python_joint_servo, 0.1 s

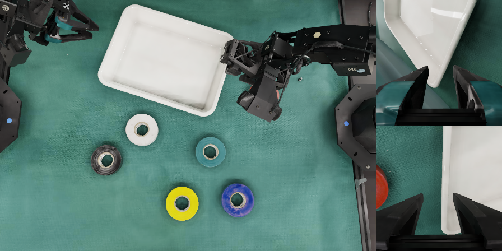R joints -17 -1 43 0 25 -91, 111 -125 70, 12 36 -92, 27 89 38, 33. L joints 64 -5 57 101 -46 32, 197 209 91, -2 -77 -63, -11 63 -77, 31. Camera -131 3 678, 19 -3 -98, 1 -100 3
right.servo_j([-0.304, -0.013, 0.742, -0.004, 0.431, -1.585])
right.gripper.move(0.033)
left.servo_j([1.121, -0.082, 0.996, 1.757, -0.805, 0.564])
left.gripper.move(0.031)

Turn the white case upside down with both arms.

right.servo_j([-0.305, -0.028, 0.733, 0.001, 0.435, -1.586])
right.gripper.move(0.032)
left.servo_j([1.127, -0.014, 0.919, 1.850, -0.838, 0.589])
